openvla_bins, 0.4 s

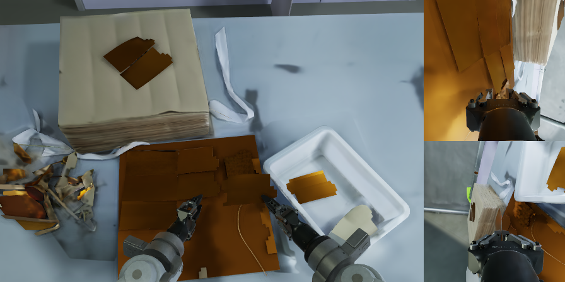R 127 136 905, -50 -48 72, 33 67 67, 4. L -34 163 1014, 35 -40 85, 8 -89 -45, 33. Camera 1027, 0 -50 -87

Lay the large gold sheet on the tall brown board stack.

128 128 128 128 128 128 0 135 133 128 130 127 119 90
